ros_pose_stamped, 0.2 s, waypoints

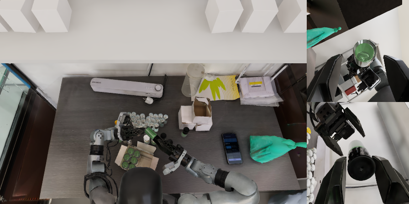R 238 -49 247, 57 82 4, 15 -15 98, 30. L 289 17 235, -1 -91 40, -36 38 85, 52. Camera 53 -16 1038, 42 -1 -91, 0 -100 1
right_pose: {position: {x: 0.2380, y: -0.0485, z: 0.2474}, orientation: {x: 0.274, y: 0.638, z: 0.706, w: 0.141}}
right_gripper: {position: 0.0301}
left_pose: {position: {x: 0.2887, y: 0.0173, z: 0.2354}, orientation: {x: 0.536, y: -0.102, z: 0.149, w: 0.825}}
left_gripper: {position: 0.0521}

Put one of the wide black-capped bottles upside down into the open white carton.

right_gripper: {position: 0.0000}
left_pose: {position: {x: 0.2896, y: 0.0059, z: 0.2426}, orientation: {x: 0.535, y: -0.103, z: 0.149, w: 0.825}}
left_gripper: {position: 0.0455}
